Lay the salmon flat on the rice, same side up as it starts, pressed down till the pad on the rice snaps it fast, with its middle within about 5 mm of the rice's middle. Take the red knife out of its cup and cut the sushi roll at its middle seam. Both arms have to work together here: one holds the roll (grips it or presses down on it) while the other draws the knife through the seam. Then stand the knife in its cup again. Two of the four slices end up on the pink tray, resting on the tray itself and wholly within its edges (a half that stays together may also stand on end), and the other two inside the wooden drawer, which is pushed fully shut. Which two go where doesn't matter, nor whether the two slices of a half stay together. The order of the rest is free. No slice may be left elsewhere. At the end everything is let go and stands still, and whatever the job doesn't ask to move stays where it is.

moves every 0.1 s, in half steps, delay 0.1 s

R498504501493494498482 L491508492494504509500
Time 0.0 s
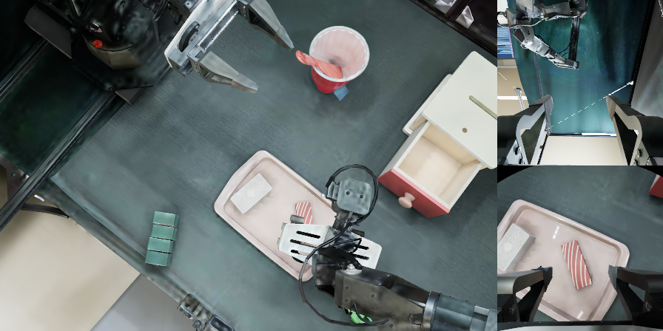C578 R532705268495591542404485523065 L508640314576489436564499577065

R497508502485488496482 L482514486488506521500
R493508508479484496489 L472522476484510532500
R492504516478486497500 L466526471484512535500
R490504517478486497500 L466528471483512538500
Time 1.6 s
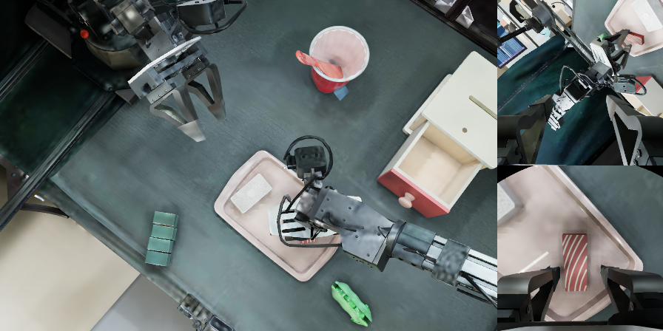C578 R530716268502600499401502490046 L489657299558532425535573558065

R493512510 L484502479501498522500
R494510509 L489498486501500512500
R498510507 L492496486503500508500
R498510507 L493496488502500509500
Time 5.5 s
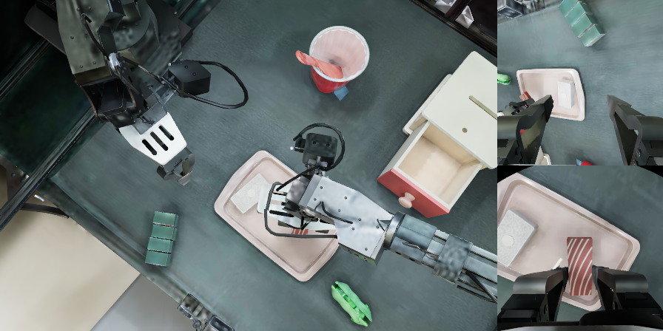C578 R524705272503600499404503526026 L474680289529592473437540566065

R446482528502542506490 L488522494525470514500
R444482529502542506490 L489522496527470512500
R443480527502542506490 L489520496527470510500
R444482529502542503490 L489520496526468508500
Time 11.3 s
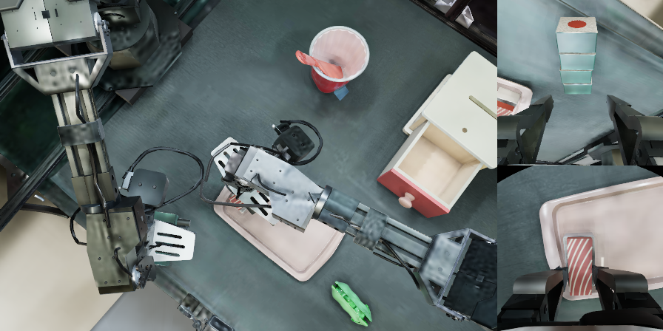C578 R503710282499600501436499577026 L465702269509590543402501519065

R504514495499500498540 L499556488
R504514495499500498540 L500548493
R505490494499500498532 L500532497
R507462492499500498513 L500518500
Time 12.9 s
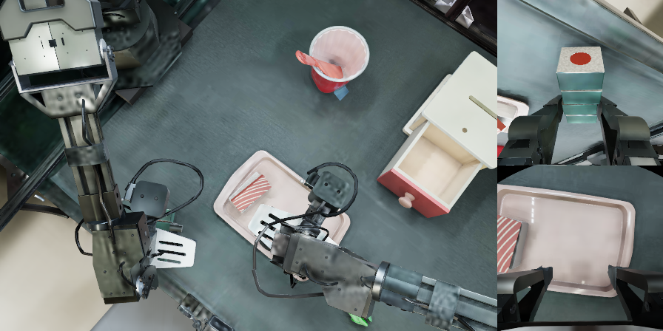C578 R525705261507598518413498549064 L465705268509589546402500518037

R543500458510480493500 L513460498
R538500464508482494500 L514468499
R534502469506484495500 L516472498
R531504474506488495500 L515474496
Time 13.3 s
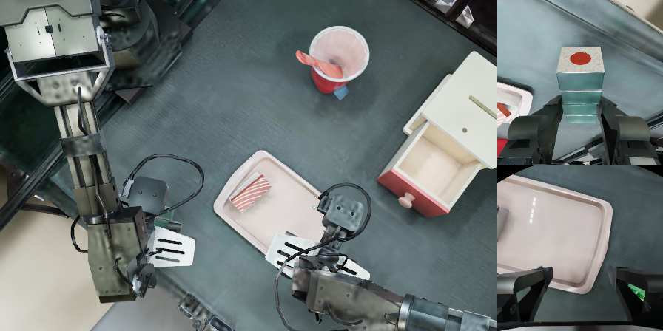C578 R531705254508597523408498539064 L466701269509589546402500519037

R522502483505492496500 L512480496
R519504486503494498500 L509484496
R519504488503494498500 L511486494
R519504488503494498500 L509486496
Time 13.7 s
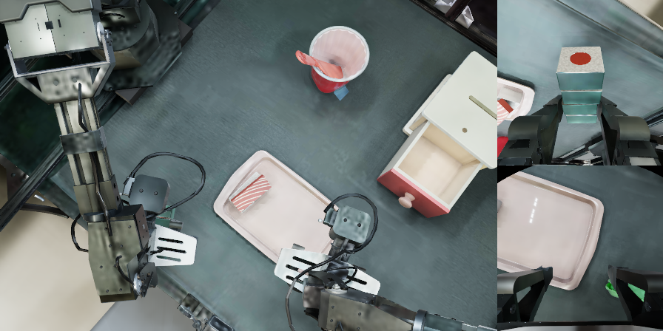C578 R534705252508596526406498534064 L466700269509589546402500519037

R519504486502494496500 L509488496
R518504487503494498500 L509488496
R518504487503496498500 L509488496
R513504490 L511488494
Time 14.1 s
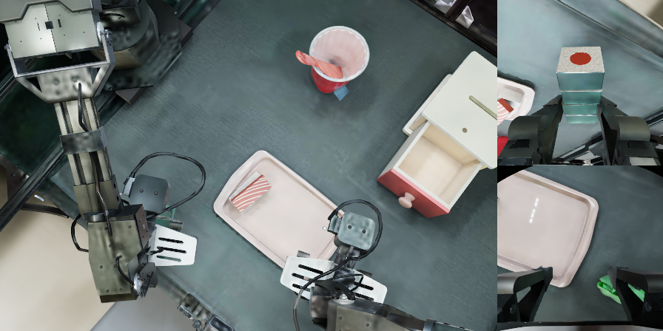C578 R536705250507596528405498531064 L466700269509589546402500519037

R509504496 L509488496
R507502500 L508490497
R506504498 L505490496
R507504500 L505492496
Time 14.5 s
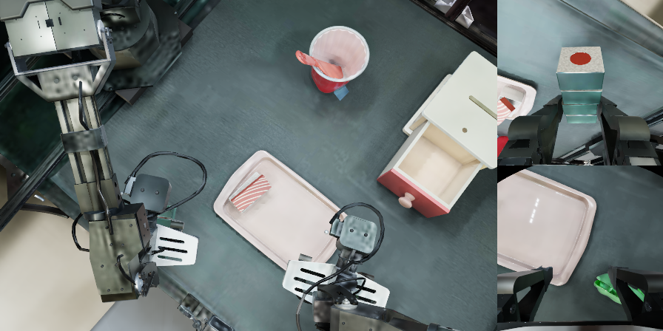C578 R537705249507596528405499530064 L467699269509589545402500519037

R507504500 L505492496
R506504498 L505494496
R506504498 L505492496
R507504500 L508494497
R507504500 L505494496
R507504500 L505492496
R507504500 L505492496
R507504500 L505492496
R506504498 L505492496
R506504498 L505494496
R507504500 L504496499
R507504500
R507504500
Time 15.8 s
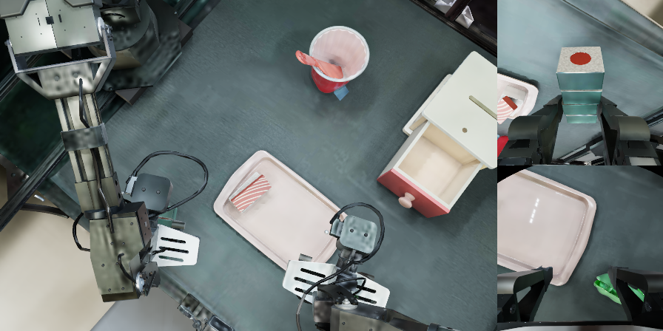C578 R537705249507596528405499530064 L467698269509589544402500519037

R507504500
R506504498 L523492518
R507504500 L545486536500498500490
R506504498 L543490538
R507504500 L546492545
R507504500 L548492551503498500490
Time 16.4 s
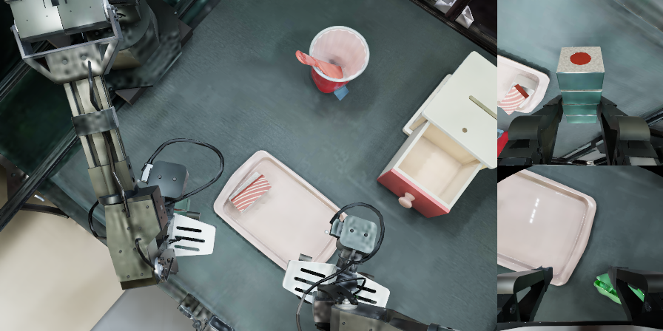C578 R537705249507596528405499530064 L475695274509590543402501518037

R507504500 L553488555
R507504500 L563490558503494500490
R506504498 L563490558
R506504498 L562492556
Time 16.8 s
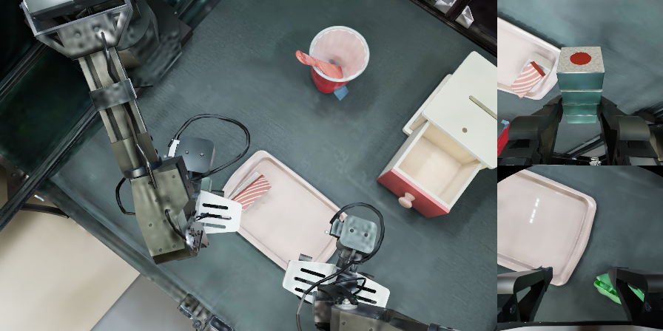C578 R537705249507596528405498530064 L486692282508590543401501516037

R507504500 L562496553503496500490
R507504500 L564498552
R507504500 L565500551
R507504500 L567502547503496500490
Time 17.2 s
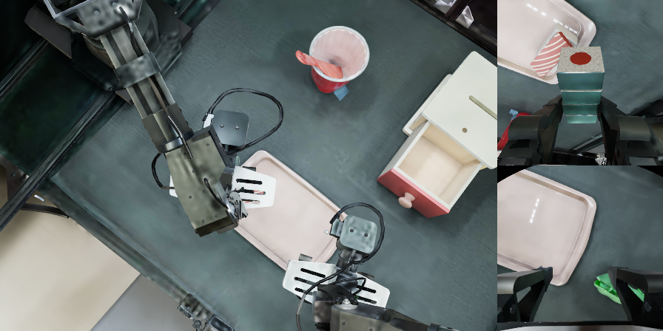C578 R536705249507596528405498530064 L498690290507590543401501514037

R507504500 L571506545
R507504500 L571508542
R506504498 L574510535503496500490
R507504500 L576514531
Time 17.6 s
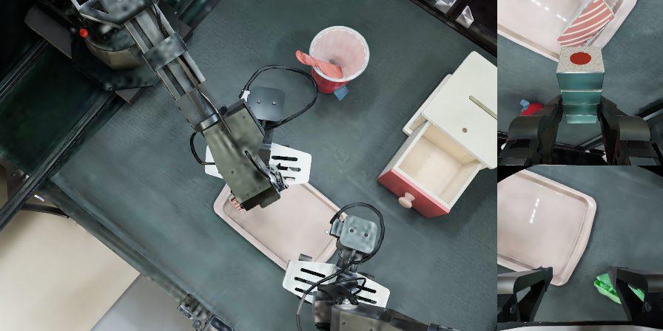C578 R537705249507596528405499530064 L510689297507590543401501512037

R506504498 L576518531
R504504499 L577520530503496500490
R504504499 L579522529
R503504498 L578522527
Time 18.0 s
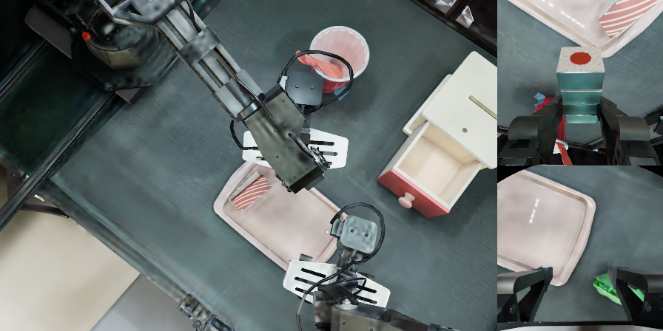C578 R537705249508596528405499530064 L524690303506590543400502510037

R504504499 L576532528503498500490
R503504498 L575542527501496502490
R504504499 L552538519
R504504499 L536552515
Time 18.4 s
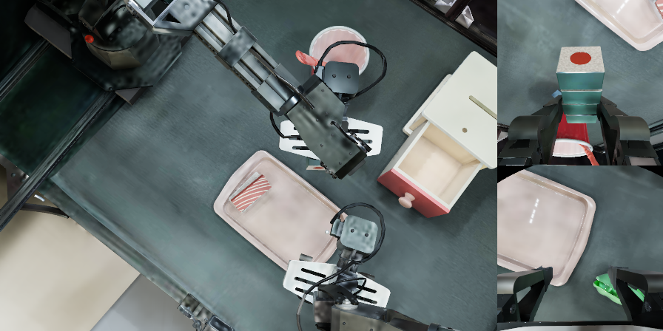C578 R537705249508596528405499530064 L536693308505590543400502507037

R503504498 L527570510
R503504498 L519582506
R504504499 L513580508
R504504499 L505568506
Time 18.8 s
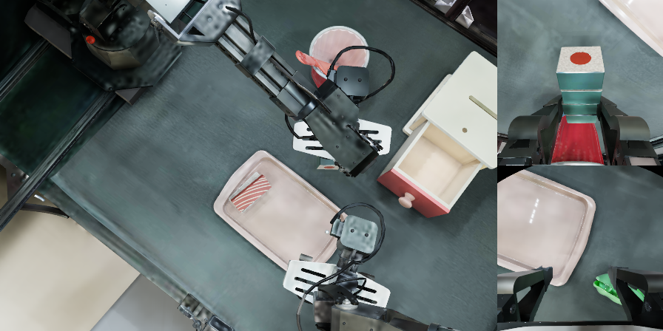C578 R537705249508596528405499530064 L541703308506590542400502508037

R504504499 L498560507
R504504499 L492544509505500504490
R504504499 L492530509505500504490
R504502499 L492522509505500504490
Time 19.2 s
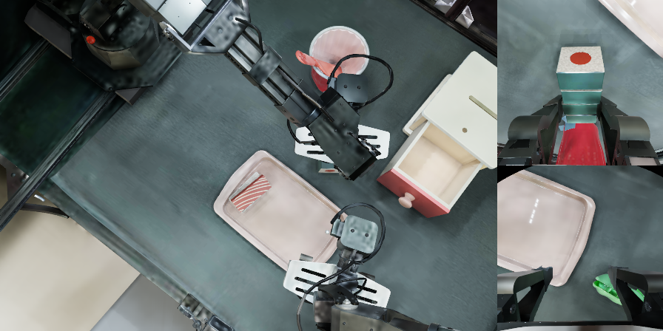C578 R537705249508596528405499531064 L542708308506590542400503508037

L493520508
L490520507505500504522
L492518506504500502522
L490518507504500502519
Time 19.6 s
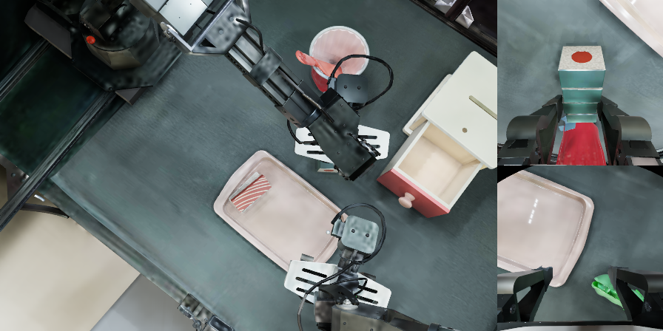C578 R537705249508596528405499531064 L542708308506590543400503508055

L492520506
L491518504
L489518506
L489518506
L487492492504500505507
L489464478504500505507
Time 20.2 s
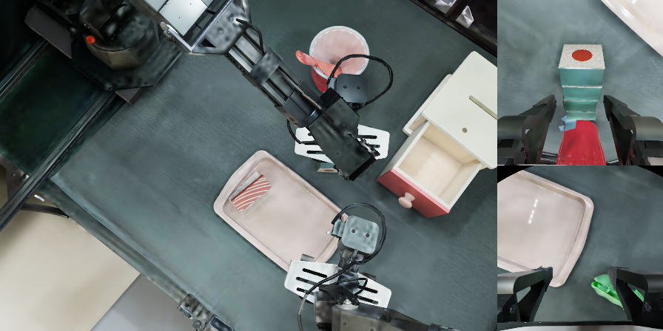C578 R537705249508596528405499531064 L541708308505590543400502508060

L492464479
L480458480495500496487
L468448487488500491486
L450444503483500488492
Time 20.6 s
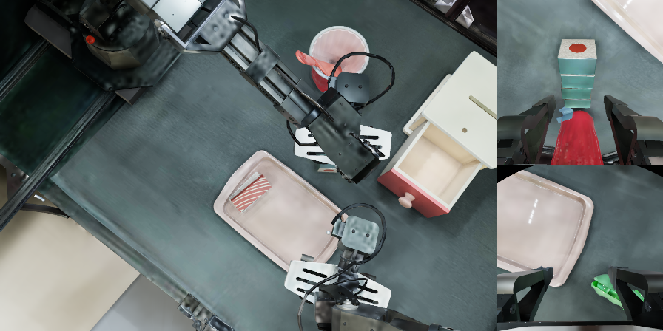C578 R537705249508596528405499530064 L539700306506591541400503506052

L436452515480498487500
L451472514486498491500
R478492521494506502460 L449476515484498489500
R460484543491514504460 L442474519480496487500
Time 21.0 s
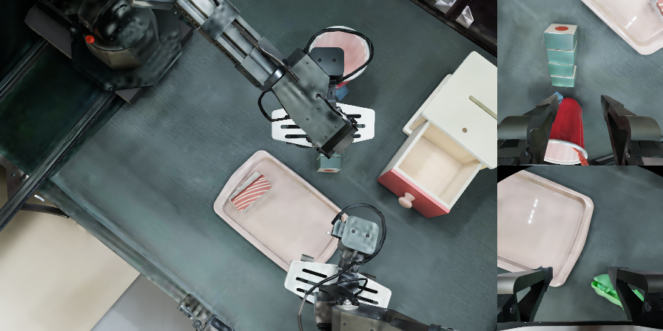C578 R536704249508596528405499530051 L531691310512594531401512504051

R464490545491514504460 L452480513483498490500
R463492550491516504469 L455484514483498490500
R452490553486518505481 L450486517482498489500
R454490552488516504500 L455486516483496488500
